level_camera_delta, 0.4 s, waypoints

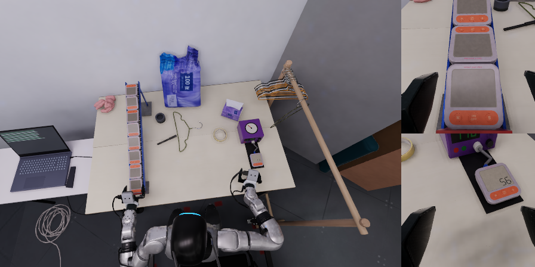R 252 1045 257, 20 51 84, 97 -1 -23, 83. L -366 1033 175, -10 31 95, 99 0 10, 83. Camera 1145, -1 91 42, 100 2 0

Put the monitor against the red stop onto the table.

R500500500500500500500 L491547510498500501500
